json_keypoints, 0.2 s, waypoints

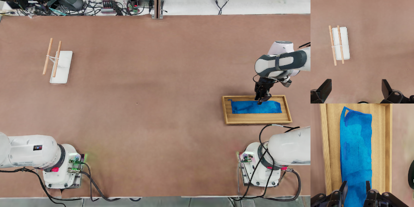R 302 -571 48, -50 -2 -87, -87 -1 50, 34. L 522 489 495, -2 1 -100, -10 -99 0, 84. Camera -65 31 1049, 33 0 -94, -1 -100 0
{"right": {"points": [361.5, -568.2, 152.2, 325.1, -570.5, 34.7, 278.5, -571.0, 61.5]}, "left": {"points": [524.4, 487.9, 614.7, 516.5, 436.8, 494.5, 527.1, 540.7, 495.0]}}

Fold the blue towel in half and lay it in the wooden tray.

{"right": {"points": [367.7, -564.0, 147.1, 330.5, -564.5, 29.9, 283.8, -564.9, 57.2]}, "left": {"points": [524.4, 487.9, 614.8, 516.5, 436.8, 494.6, 527.1, 540.6, 495.1]}}
